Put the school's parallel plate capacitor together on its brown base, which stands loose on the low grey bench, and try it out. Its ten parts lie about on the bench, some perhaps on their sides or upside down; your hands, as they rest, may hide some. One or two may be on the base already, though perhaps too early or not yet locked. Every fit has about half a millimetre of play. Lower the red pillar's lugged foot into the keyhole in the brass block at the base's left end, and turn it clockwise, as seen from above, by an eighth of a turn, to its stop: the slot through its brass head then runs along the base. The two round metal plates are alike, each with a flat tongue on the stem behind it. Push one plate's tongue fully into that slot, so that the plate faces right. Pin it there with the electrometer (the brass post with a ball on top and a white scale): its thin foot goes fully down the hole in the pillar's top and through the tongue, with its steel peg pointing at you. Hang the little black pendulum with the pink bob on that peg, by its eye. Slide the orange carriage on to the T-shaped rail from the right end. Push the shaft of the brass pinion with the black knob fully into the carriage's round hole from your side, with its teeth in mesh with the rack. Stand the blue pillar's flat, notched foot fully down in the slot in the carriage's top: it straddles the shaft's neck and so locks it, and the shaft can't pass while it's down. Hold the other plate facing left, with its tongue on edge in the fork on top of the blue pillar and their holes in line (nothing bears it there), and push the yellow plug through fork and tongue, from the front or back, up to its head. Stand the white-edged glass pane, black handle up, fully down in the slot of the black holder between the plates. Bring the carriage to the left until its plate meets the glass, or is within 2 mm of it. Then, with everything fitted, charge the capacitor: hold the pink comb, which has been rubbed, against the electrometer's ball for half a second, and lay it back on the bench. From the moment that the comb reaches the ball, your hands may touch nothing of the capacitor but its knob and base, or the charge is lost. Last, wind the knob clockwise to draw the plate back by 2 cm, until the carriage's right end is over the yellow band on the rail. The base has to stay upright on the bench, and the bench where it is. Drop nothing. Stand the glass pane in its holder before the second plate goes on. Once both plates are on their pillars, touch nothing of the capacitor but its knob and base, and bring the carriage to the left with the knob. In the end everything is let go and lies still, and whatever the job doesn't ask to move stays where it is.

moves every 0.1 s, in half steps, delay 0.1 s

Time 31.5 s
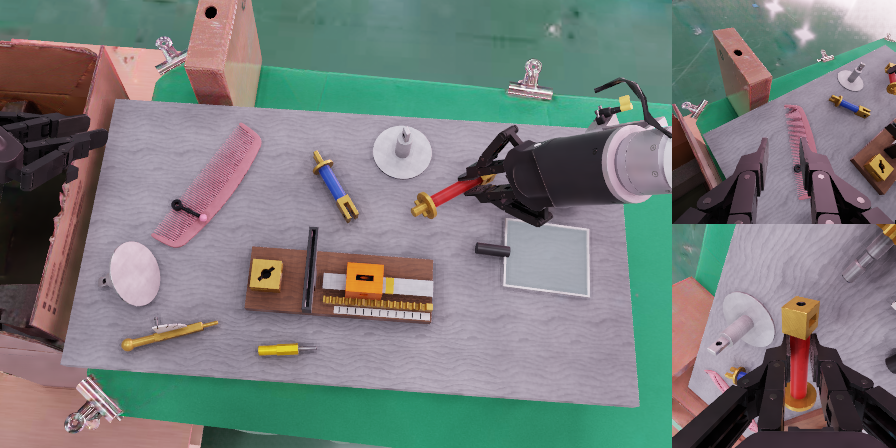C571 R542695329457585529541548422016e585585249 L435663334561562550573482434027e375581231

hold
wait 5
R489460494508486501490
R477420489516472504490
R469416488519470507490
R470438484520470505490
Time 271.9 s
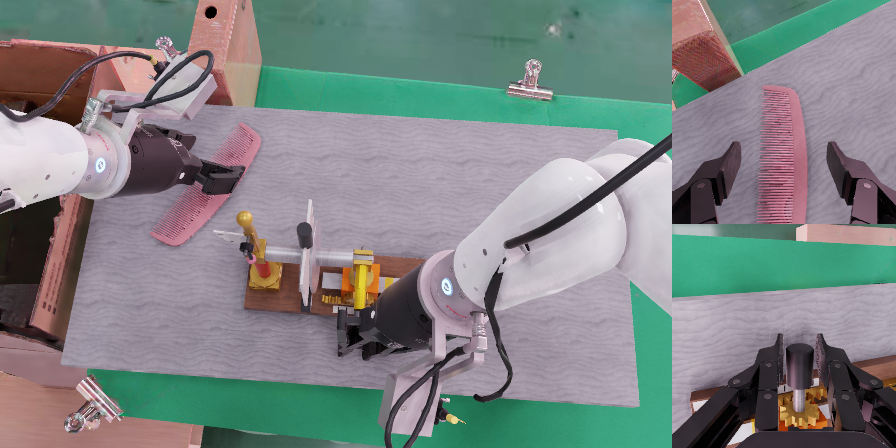C571 R504699279466594495406467509023e566564253 L463695341530586542582499443073e401583258

R502500498500500500490
R502500498500500500490
R500500498500500500490
R500500498500500514490
R502500498502500529490
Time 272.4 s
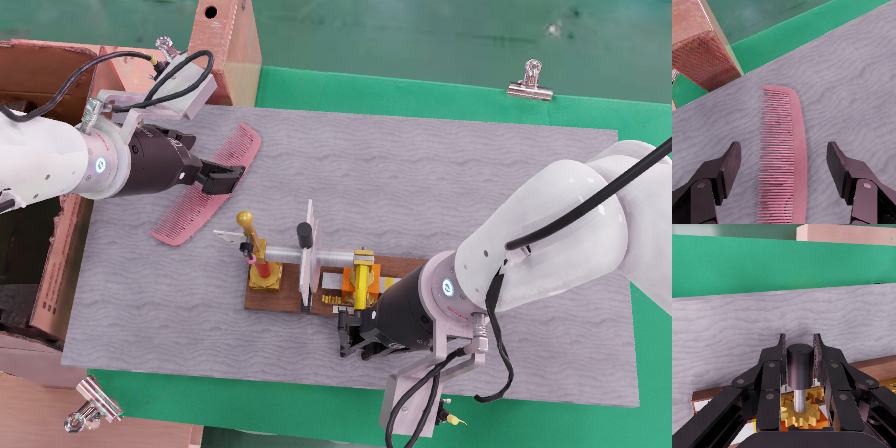C571 R504699278464593496407465508021e568565252 L463695341530586542582499443073e401583258

R502500498503502535490
R502498498503502535490
R502498498501504535490
R502498498501504536490
R502498498501502536490
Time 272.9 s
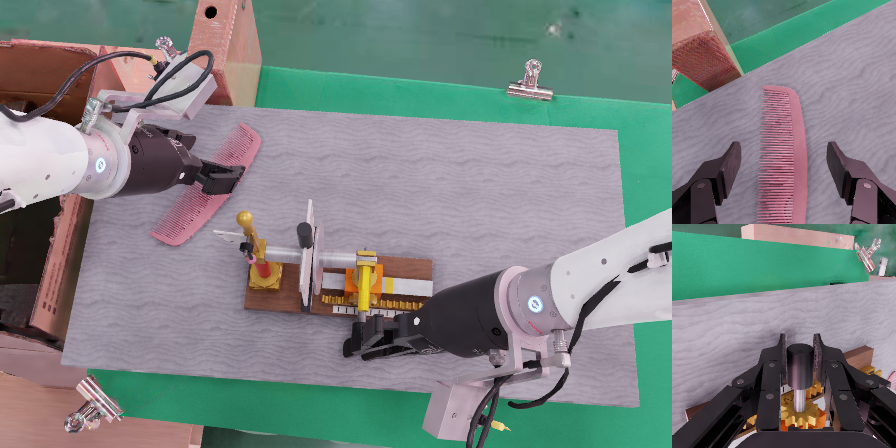C571 R505698278438579498421439505021e592583244 L463695341530586542582499443073e401583258

R502498498499502534490
R502496498499502534490
R502496498501504535490
R502496498501504536490
R502496498501502536490
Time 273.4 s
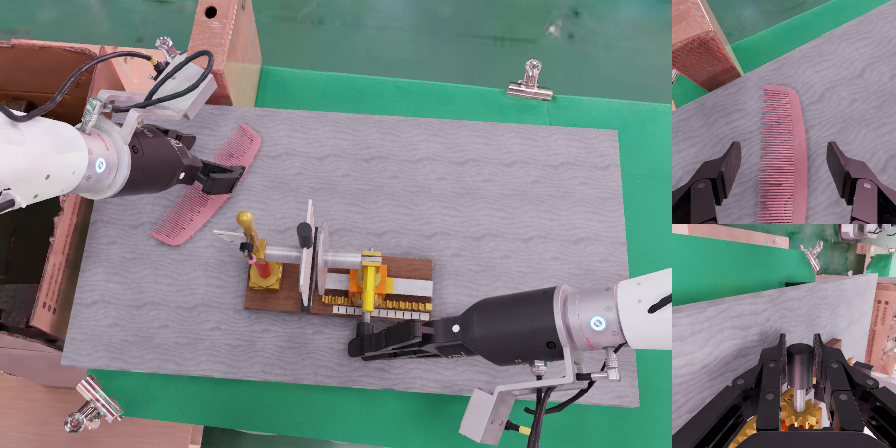C571 R506697278417556500444417503021e599606237 L463695341530586542582499443073e401583258

R498498498499500520490
R496500497497500506490
hold
hold
hold
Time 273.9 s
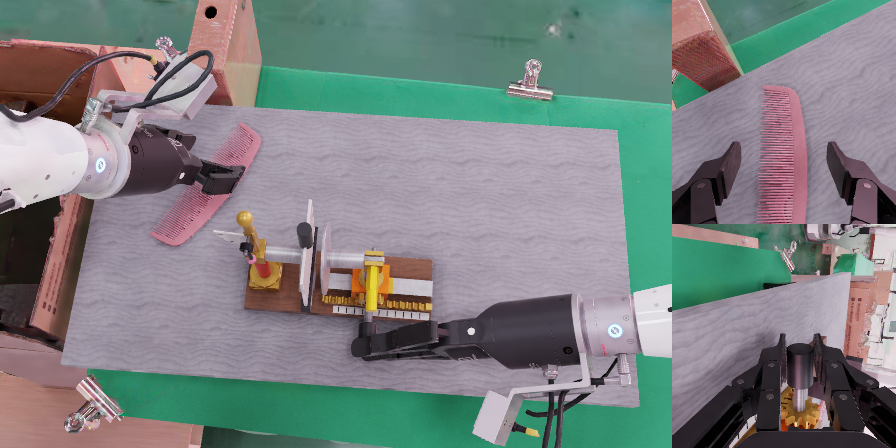C571 R506697278411545500455411504021e593618237 L463695341530586542582499443073e401583258

hold
R498500500500500500515
R500500500500500500515
R500500500500500500512
hold
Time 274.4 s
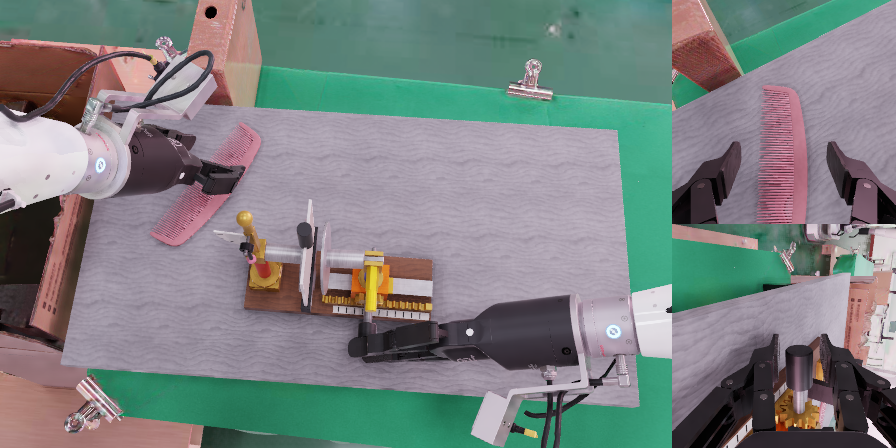C571 R506697278411545500455411504034e593618237 L463695341530586542582499443073e401583258

hold
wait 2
R516492500
R530486500501500496500
R532484502e521472493
R520490505
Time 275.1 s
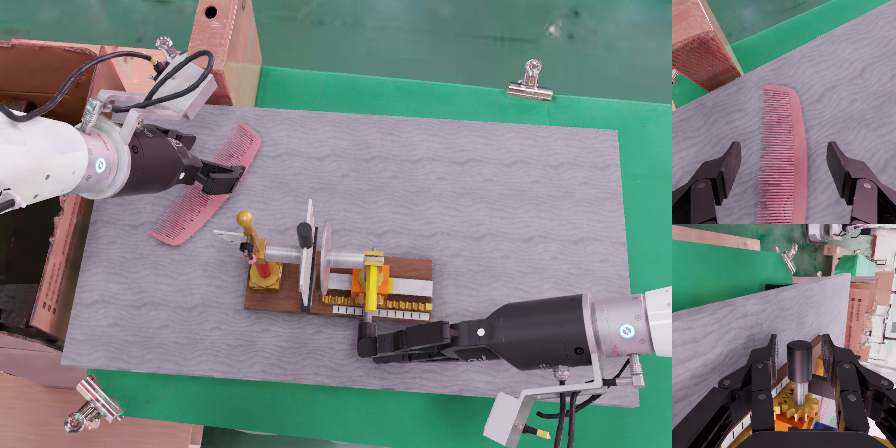C571 R509695278411546500454411504036e594617237 L463695341530586542582499443073e401583258

R514492502500500498500e513486496
R514490502e515482494
R518490503501500496500
R516492502e515484492
R514492504
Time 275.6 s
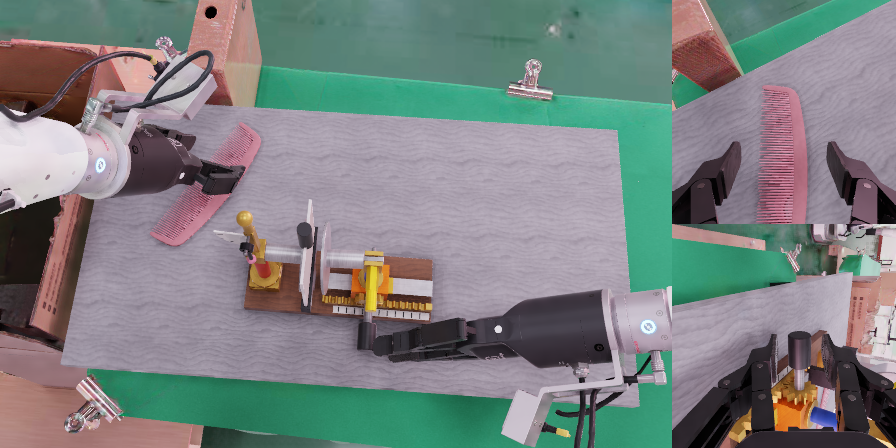C571 R513693278412548500452412504036e596614237 L463695341530586542582499443073e401583258

R514494500500502498500e511488493
R514494498e513486494
R509496505
R503498505
hold
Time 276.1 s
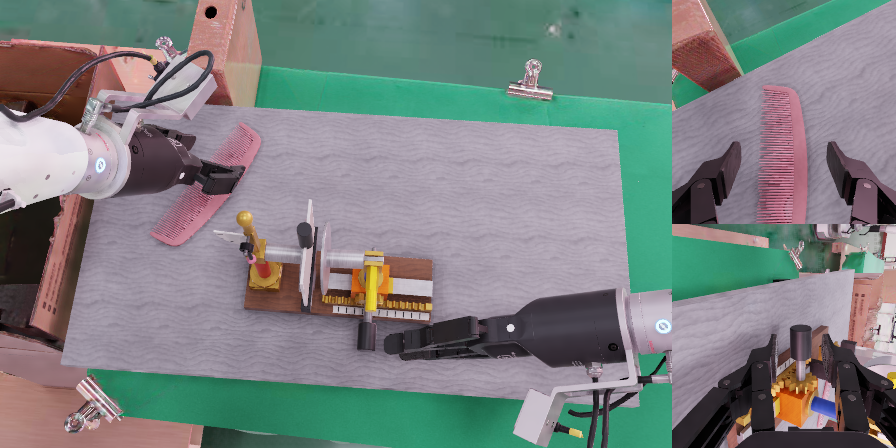C571 R516692278413549501451413504036e598612236 L463695341530586542582499443073e401583258

hold
hold
hold
hold
hold
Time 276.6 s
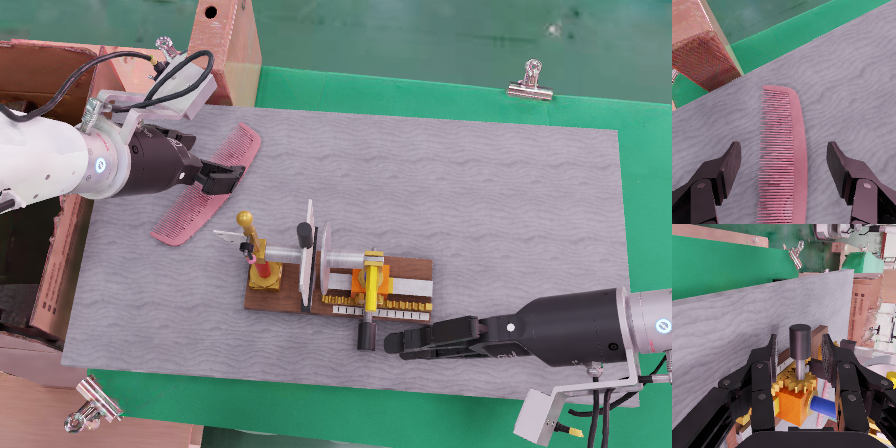C571 R516692278413549501451413504036e598612236 L463695341530586542582499443073e401583258

hold
hold
hold
hold
hold
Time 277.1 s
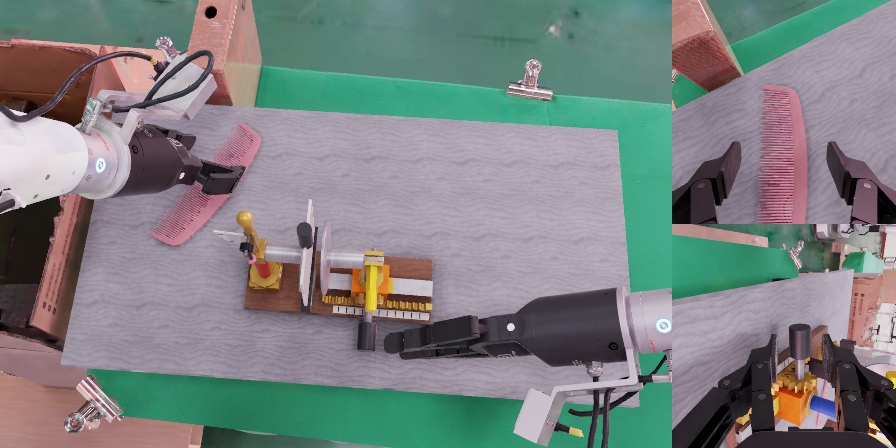C571 R516692278413549501451413504036e598612236 L463695341530586542582499443073e401583258

hold
hold
hold
hold
hold
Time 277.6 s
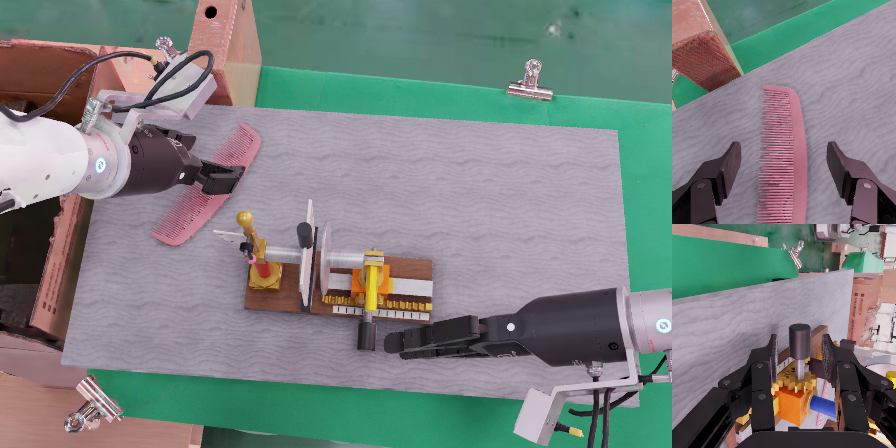C571 R516692278413549501451413504036e598612236 L463695341530586542582499443073e401583258

done
